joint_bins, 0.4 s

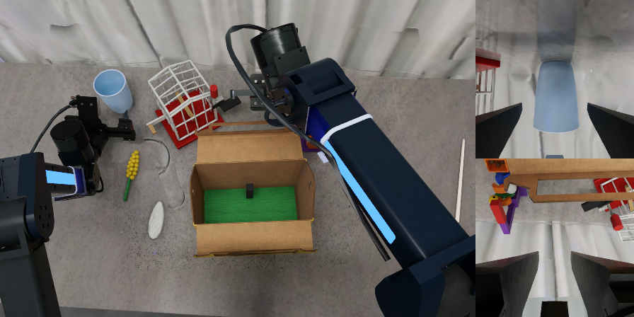R joints 25 125 116 -48 13 20, 517 -60 287, 55 3 -83, -3 100 2, 33. L joints 12 149 79 47 14 6, 593 336 73, 91 -6 -42, 6 100 0, 83. Camera 138 -3 873, 39 2 -92, 2 -100 -2

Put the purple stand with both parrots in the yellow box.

111 137 115 168 122 113 116 128 128 128 128 128 128 254
